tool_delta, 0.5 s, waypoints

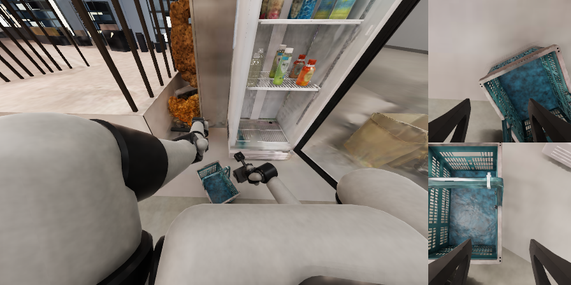R 141 611 355, -25 84 47, 88 0 47, 57. L -87 609 520, 0 99 10, 100 -1 3, 57. Base. Camera 897, 0 71 70, 100 0 0

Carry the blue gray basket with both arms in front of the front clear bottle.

R460499560500500500501 L493501573500498500501 B500500500
